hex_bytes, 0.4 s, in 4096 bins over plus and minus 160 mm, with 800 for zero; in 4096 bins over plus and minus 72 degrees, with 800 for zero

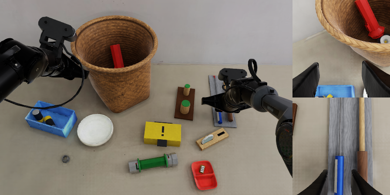R 255 661 490, 3 91 42, 100 0 -8, 26. L -213 448 476, 3 69 73, 94 23 -25, 50. Camera 723, 0 78 63, 100 0 0

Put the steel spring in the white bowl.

800800800800800800BDB3478BD9C17AA6247E57C0
